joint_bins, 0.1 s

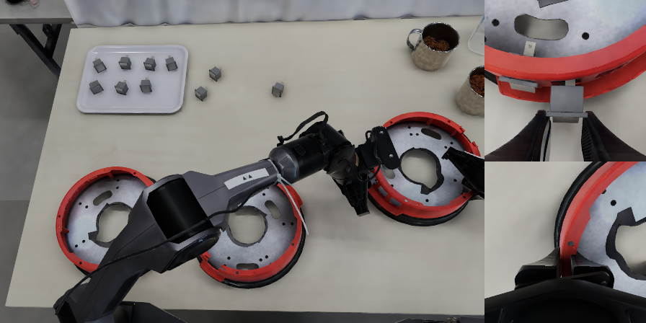R joints -16 103 -53 0 45 23, 281 -377 56, -3 -1 -100, 62 78 -3, 9. L joints -54 133 -104 -12 44 29, 294 -162 65, 11 -39 -91, -97 -25 -1, 24. Camera 0 1 853, 38 8 -92, 6 -100 -7

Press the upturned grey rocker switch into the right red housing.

128 128 128 128 128 128 0 130 128 129 124 127 133 43
